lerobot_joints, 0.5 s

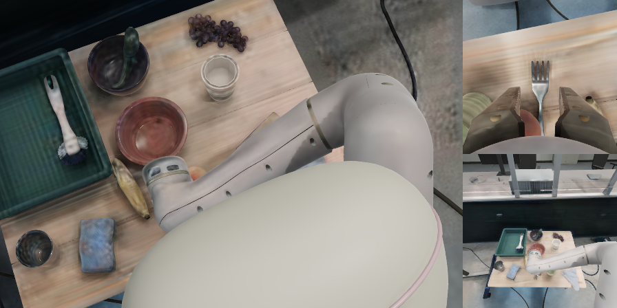R joints -17 50 79 112 -54 68 -81, 375 29 55, 2 0 -100, 21 98 0, 49. Camera 122 33 1277, 27 -12 -96, -41 -91 0
{"j1.pos": -17.0, "j2.pos": 49.7, "j3.pos": 79.4, "j4.pos": 112.1, "j5.pos": -54.3, "j6.pos": 67.6, "j7.pos": -81.5, "grip.pos": 32}

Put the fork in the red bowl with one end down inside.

{"j1.pos": -15.8, "j2.pos": 52.0, "j3.pos": 78.0, "j4.pos": 112.3, "j5.pos": -56.8, "j6.pos": 66.8, "j7.pos": -80.2, "grip.pos": 31}
